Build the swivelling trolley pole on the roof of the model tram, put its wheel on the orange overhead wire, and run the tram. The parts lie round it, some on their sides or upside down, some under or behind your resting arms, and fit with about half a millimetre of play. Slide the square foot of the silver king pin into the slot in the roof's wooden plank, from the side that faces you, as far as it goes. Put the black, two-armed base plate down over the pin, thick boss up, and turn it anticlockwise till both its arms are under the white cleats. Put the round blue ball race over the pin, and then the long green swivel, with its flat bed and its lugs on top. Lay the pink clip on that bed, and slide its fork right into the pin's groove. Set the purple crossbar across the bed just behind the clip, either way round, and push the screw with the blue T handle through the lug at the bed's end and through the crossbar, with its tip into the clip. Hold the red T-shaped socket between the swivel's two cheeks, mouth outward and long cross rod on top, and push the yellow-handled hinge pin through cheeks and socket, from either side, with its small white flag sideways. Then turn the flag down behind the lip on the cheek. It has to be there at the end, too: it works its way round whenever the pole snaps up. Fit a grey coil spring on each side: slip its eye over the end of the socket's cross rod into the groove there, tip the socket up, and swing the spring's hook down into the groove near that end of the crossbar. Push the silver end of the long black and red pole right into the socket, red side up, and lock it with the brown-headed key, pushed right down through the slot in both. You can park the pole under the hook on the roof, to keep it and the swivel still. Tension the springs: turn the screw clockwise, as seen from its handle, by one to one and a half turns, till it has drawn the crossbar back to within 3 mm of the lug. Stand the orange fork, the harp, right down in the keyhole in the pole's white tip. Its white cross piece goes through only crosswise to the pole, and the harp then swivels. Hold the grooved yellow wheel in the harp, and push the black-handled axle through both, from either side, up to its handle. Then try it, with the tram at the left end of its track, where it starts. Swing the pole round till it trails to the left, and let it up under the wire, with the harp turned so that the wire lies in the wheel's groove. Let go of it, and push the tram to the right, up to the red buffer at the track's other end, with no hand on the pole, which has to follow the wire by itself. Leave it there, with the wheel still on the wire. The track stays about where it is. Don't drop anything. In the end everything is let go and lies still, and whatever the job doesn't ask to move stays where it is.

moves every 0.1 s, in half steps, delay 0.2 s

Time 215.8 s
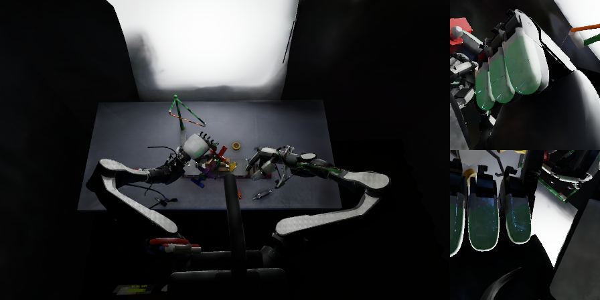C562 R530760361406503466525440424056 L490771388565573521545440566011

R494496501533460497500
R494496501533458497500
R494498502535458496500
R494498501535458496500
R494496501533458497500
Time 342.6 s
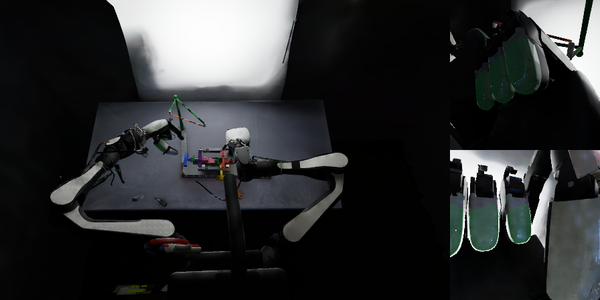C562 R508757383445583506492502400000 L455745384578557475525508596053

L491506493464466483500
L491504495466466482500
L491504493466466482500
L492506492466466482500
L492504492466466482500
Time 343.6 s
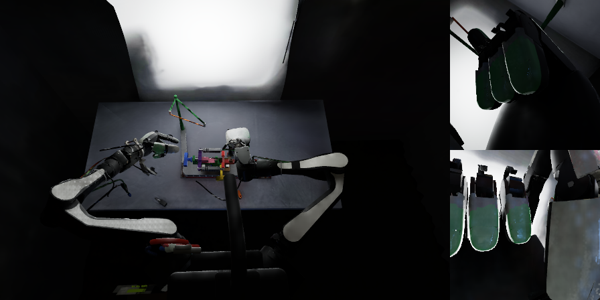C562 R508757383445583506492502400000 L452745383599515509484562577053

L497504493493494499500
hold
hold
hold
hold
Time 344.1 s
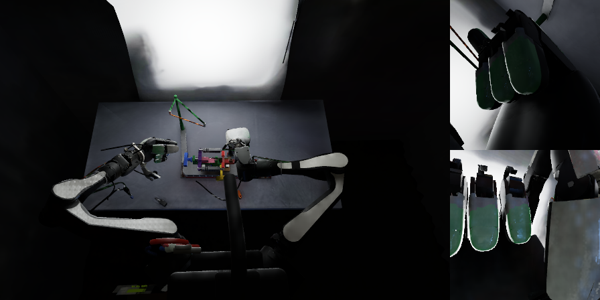C562 R508757383445583506492502400000 L451746382598510520479571567052

L499504498487486490500
L497506497476470480500
L497516493469466478500
L496524491467466479500
L499530492467466479500
L501536491466466477500
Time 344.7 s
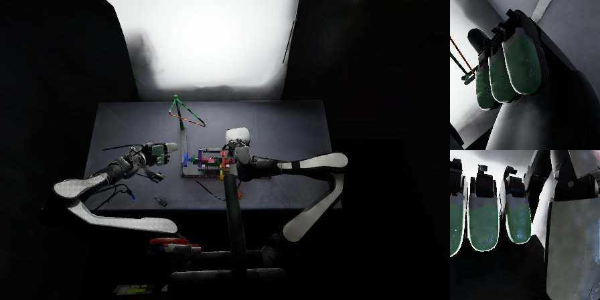C562 R508757383445583506492502400000 L451747383593501537479583551052

L501542491465466478500
L502546488465468480500
L502550490465468478500
L502554490465468478500
L501564491467468479500
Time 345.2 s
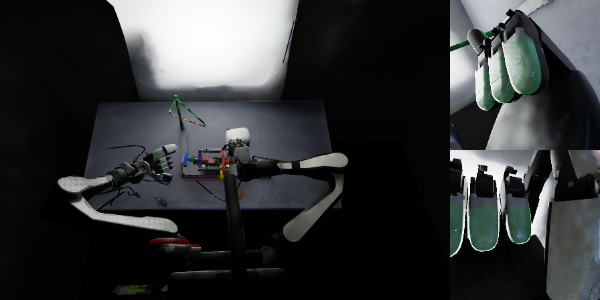C562 R508757383445583506492502400000 L449754382576499565485597520052

L502570490467468479500
L518566490480488485500
L532558493493504490500
L535538496499510494500
L535522496498512496500
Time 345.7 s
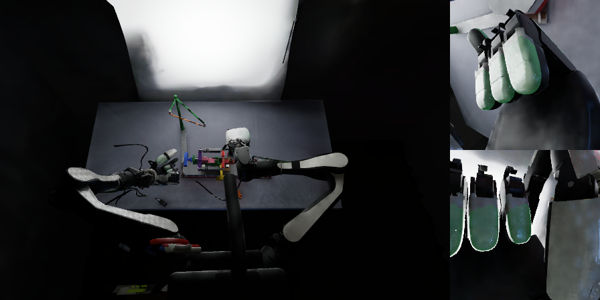C562 R508757383445583506492502400000 L449767381561504579498600496052

L523508499499508498500
L510504502
hold
hold
hold
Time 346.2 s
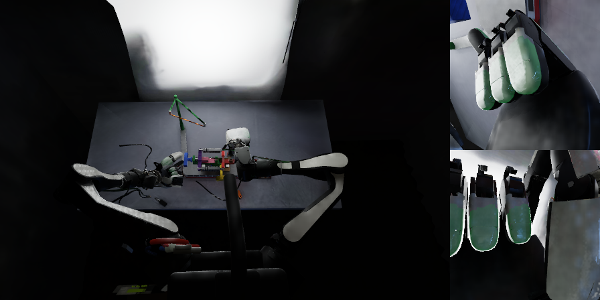C562 R508757383445583506492502400000 L454771380565503576500600496052

hold
L512502502498508501509
L521504504495514504509
L527502506496514502506
L530500504500514500505
L520502502499508498460
L511502500499502498460
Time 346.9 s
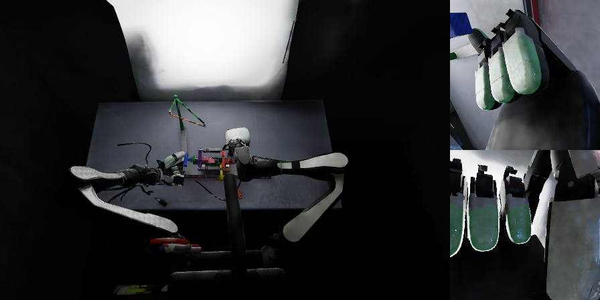C562 R508757383445583506492502400000 L458772381571505570498600494054

L502502499500500500460
L500500500500500500473
L500500500500500500486
L502500499500500500490
L500500500500500500490
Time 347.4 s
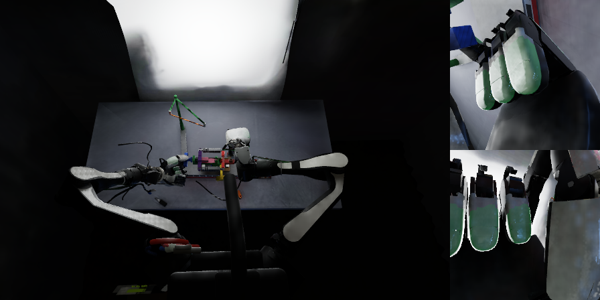C562 R508757383445583506492502400000 L460772381573505568498600494013

L500500500500500500490
L499500498526514500490
L501500497551528502490
L502502499563538506490
L505504496565548509490
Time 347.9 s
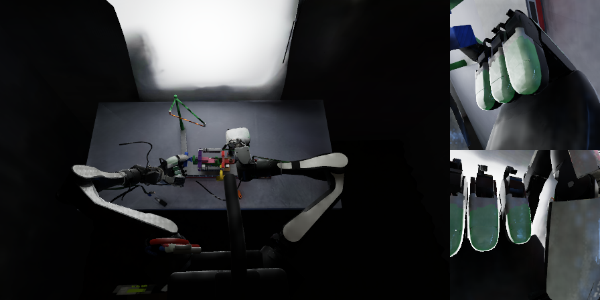C562 R508757383445583506492502400000 L460771381577498564498600506013

L505504496564554518490
L506506498565558524490
L503504501563560536490
L501500502565558544490
L501500502564548549490
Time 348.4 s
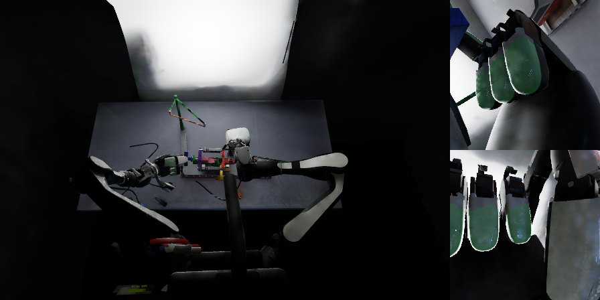C562 R508757383445583506492502400000 L460771381597488520497581558013

L502500499564538547490
L503500497563522530490
L503502492560512513490
L503506492561504496490
L503506492563500484490
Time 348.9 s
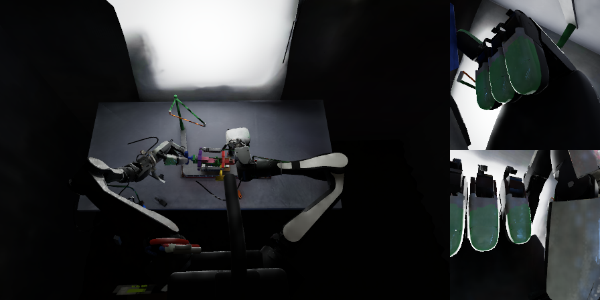C562 R508757383445583506492502400000 L460771382597523492500535594013

L504506494565500524490
L505504496565498570490
L507500491560492564490
L506498489558492538490
L507506486532496514490
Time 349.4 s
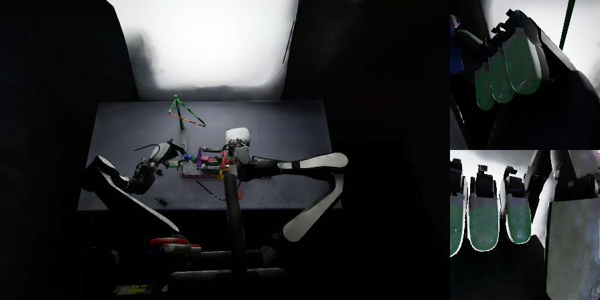C562 R508757383445583506492502400000 L460771382587548511500478598013

L509508490507498501490
L506508493
L505506496
L505506496
L504506494
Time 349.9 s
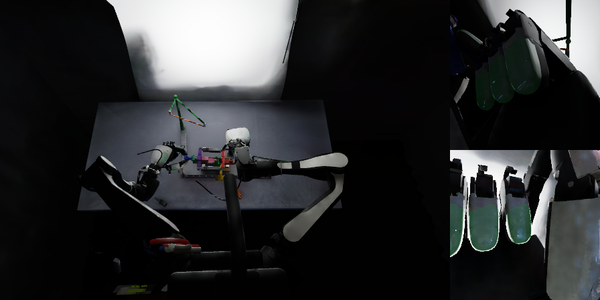C562 R508757383445583506492502400000 L460771382580554525500459591013

L504506494
L505506496
L505506496
L505504496
L503504497
L503504497
L503502497500502500526
L503502497500502500526
L503502497500502500520
L494494507502498499513
L492492508502498499509
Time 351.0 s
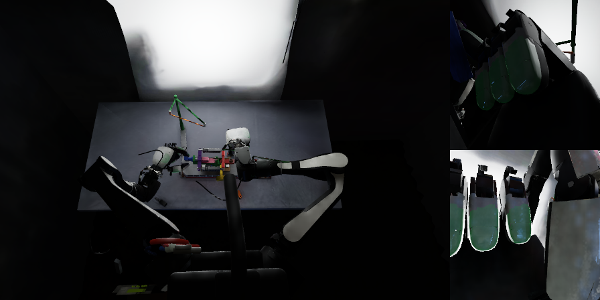C562 R508757383445583506492502400000 L461773380580555522502460592021

L492492508503498501506
L495494504503498501505
L497496503502500499505
L499498503502500499505
L485496506501500502509
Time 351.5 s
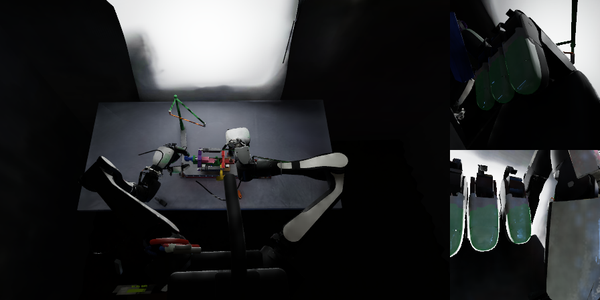C562 R508757383445583506492502400000 L461773380581555523501460592029

L473492509501500502508
L465494509471506482507
L464498507440510462506
L470506511428508453505
L482508510426504445505
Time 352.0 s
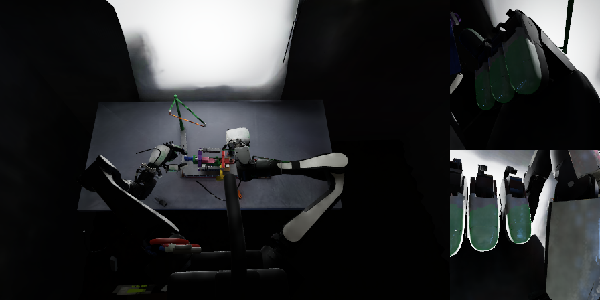C562 R508757383445583506492502400000 L459771380588546512500474597033

L490510507428500463505
L493514505428498485500
L493504505428492483500
L489494511428482474500
L490502507427464462500
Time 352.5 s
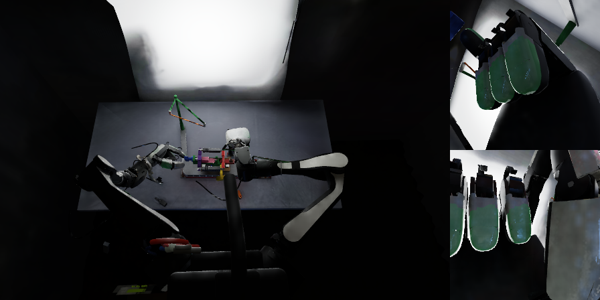C562 R508757383445583506492502400000 L456772380599510492503539592034

L494508502426450454500
L500508496424440454500
L506508489424438461500
L506502489424438476500
L507498491425442487500
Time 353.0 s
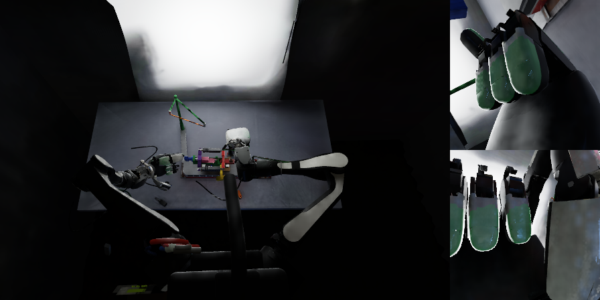C562 R508757383445583506492502400000 L454771383591479536501587550034

L504490494425464497500
L503486497426484499500
L501488497419512493524
L504490498410532488524
L501490502400530486519
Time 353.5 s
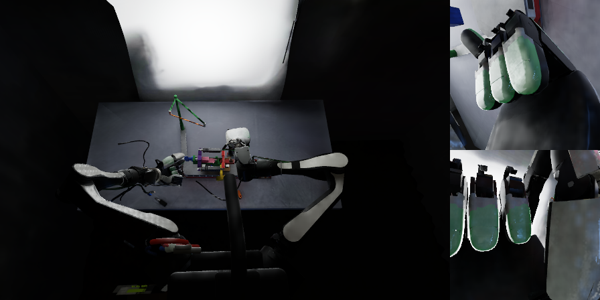C562 R508757383445583506492502400000 L455773382571504570497600497034

L503486503391524484512
L527484497410518484508
L547480497435514486506
L558480497460510489505
L556490500487506495505
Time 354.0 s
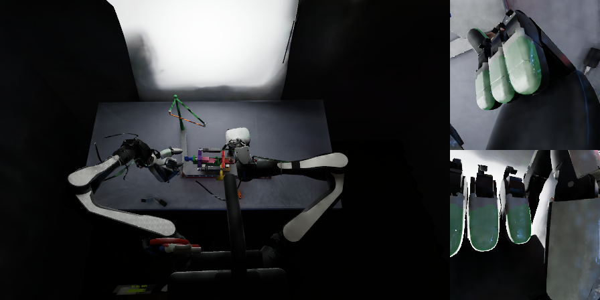C562 R508757383445583506492502400000 L453774382578533554497587451052

L532502499497504499460
L515502496499504498460
L506500499500502500460
L502500499500502500474
L503498501502500499486
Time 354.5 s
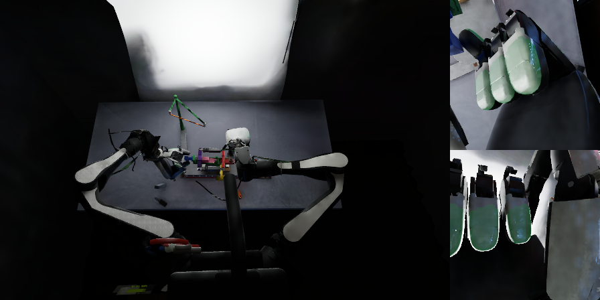C562 R508757383445583506492502400000 L461772381581538544499577436023

L503500501500500500487
L501500502500500500487
hold
L498500501529500501490
L496500500556500500490
L498496496572498500490
